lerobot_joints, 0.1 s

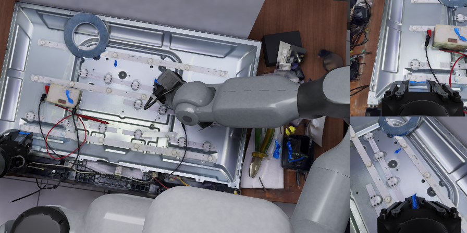R joints 23 73 -93 103 106 -21 34, 414 120 95, 31 39 -87, 85 -52 8, 12. L joints 151 -38 -74 -122 -65 22 -7, 199 461 104, 50 2 -87, 4 -100 0, 38. Camera 108 13 1361, 17 3 -99, 17 -99 0
{"right_j1.pos": 23.1, "right_j2.pos": 73.4, "right_j3.pos": -93.3, "right_j4.pos": 102.6, "right_j5.pos": 105.8, "right_j6.pos": -21.2, "right_j7.pos": 34.3, "right_grip.pos": 13, "left_j1.pos": 151.1, "left_j2.pos": -37.5, "left_j3.pos": -73.8, "left_j4.pos": -122.1, "left_j5.pos": -65.0, "left_j6.pos": 22.2, "left_j7.pos": -6.7, "left_grip.pos": 43}

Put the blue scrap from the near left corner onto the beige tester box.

{"right_j1.pos": 26.9, "right_j2.pos": 70.3, "right_j3.pos": -92.4, "right_j4.pos": 107.4, "right_j5.pos": 107.5, "right_j6.pos": -23.4, "right_j7.pos": 34.1, "right_grip.pos": 8, "left_j1.pos": 150.1, "left_j2.pos": -40.2, "left_j3.pos": -74.3, "left_j4.pos": -126.0, "left_j5.pos": -64.5, "left_j6.pos": 19.3, "left_j7.pos": -9.3, "left_grip.pos": 38}
